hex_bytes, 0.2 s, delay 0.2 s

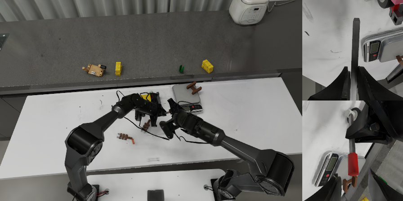R 97 729 395, -11 77 63, -54 -58 61, 33. L 49 806 431, 63 77 14, 4 -22 98, 8. Camera 933, -1 85 53, 100 2 0

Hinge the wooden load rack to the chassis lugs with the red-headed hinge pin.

7F780385A800800800A8F800800800800800800FFF
